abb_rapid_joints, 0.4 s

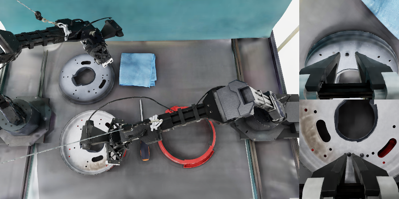R joints 12 40 -27 -6 57 19, -114 118 73, 1 35 -94, 100 -7 -1, 6. L joints 40 13 18 0 58 0, 250 177 51, 1 -2 -100, -76 -65 0, 25. Camera -263 -14 958, 34 -2 -94, -2 -100 1
T_ROB_R: MoveAbsJ [12.4,40.1,-27.0,-5.5,57.0,18.6], vmax, fine, tool0;
T_ROB_R: g_MoveTo 5.8;
T_ROB_L: MoveAbsJ [40.3,12.7,18.2,-0.1,57.8,0.3], vmax, fine, tool0;
T_ROB_L: g_MoveTo 24.7;

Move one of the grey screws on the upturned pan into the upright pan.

T_ROB_R: MoveAbsJ [12.5,40.7,-26.8,-5.7,57.3,19.2], vmax, fine, tool0;
T_ROB_R: g_MoveTo 17.0;
T_ROB_L: MoveAbsJ [40.4,13.1,19.1,0.0,57.7,0.4], vmax, fine, tool0;
T_ROB_L: g_MoveTo 24.0;
